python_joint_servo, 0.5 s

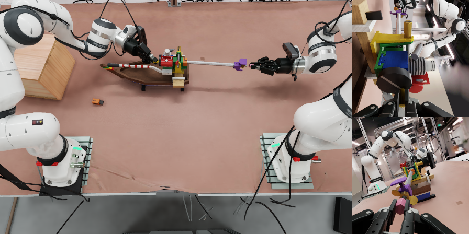R joints -19 25 -1 -141 72 87 -145, 384 -378 159, 3 100 -1, 92 -3 -39, 17. L joints 10 54 -33 -100 -55 94 49, 410 97 177, -62 -79 3, 4 1 100, 12. Camera -225 8 1027, 37 -1 -93, -2 -100 0
right.servo_j([-0.333, 0.440, -0.010, -2.459, 1.259, 1.510, -2.525])
right.gripper.move(0.017)
left.servo_j([0.172, 0.935, -0.575, -1.741, -0.965, 1.648, 0.858])
left.gripper.move(0.012)

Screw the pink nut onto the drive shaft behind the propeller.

right.servo_j([-0.325, 0.455, -0.007, -2.452, 1.266, 1.508, -2.526])
right.gripper.move(0.000)
left.gripper.move(0.000)
